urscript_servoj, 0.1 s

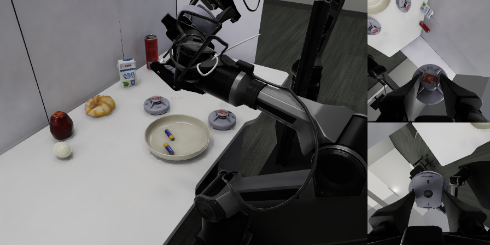R joints 44 84 -88 50 54 72, 189 66 416, 5 91 -42, -63 -30 -71, 60. L joints -5 41 -42 -76 52 -57, 189 120 393, 55 -83 -14, 65 31 70, 43. Camera -159 683 651, 43 -67 -60, -84 -54 -1
servoj([0.7697, 1.4720, -1.5384, 0.8733, 0.9377, 1.2572]) # right
rq_move(101) # right
servoj([-0.0914, 0.7177, -0.7395, -1.3233, 0.9045, -0.9909]) # left
rq_move(144) # left

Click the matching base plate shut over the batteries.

servoj([0.7765, 1.4940, -1.5304, 0.8725, 0.9292, 1.2504]) # right
rq_move(139) # right
servoj([-0.0667, 0.7245, -0.7420, -1.3447, 0.9454, -0.9757]) # left
rq_move(203) # left
